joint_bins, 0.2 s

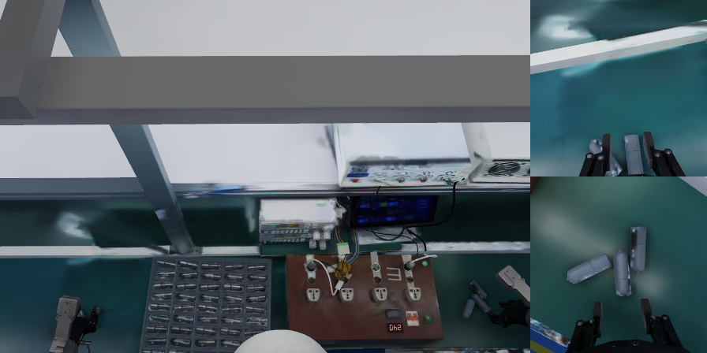R joints -33 72 17 -64 22 11 59, 292 -624 72, 31 17 -93, 59 -81 5, 41. L joints 38 20 -42 -104 -7 23 -41, 284 510 87, 76 2 -65, -8 -99 -12, 34. Camera 47 39 1351, 46 -1 -89, 0 -100 1

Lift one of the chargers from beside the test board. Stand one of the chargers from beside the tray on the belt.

151 127 105 138 126 119 132 146 125 121 133 134 132 118 136 125
